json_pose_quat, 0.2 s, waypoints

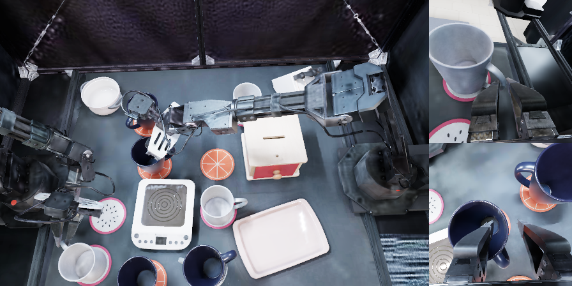R 107 139 89, 17 56 -81, 92 -38 -7, 37. L -150 345 69, -85 25 -47, 13 95 28, 6. Camera -285 -27 839, 45 0 -89, -3 -100 -2
{"right": {"position": [0.107, 0.139, 0.089], "rotation": [0.197, -0.797, -0.519, -0.238], "gripper": 0.037}, "left": {"position": [-0.150, 0.345, 0.069], "rotation": [0.493, 0.012, -0.856, -0.154], "gripper": 0.006}}

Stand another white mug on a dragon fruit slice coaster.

{"right": {"position": [0.107, 0.132, 0.099], "rotation": [0.198, -0.797, -0.519, -0.238], "gripper": 0.039}, "left": {"position": [-0.150, 0.346, 0.066], "rotation": [0.491, 0.011, -0.857, -0.154], "gripper": 0.000}}
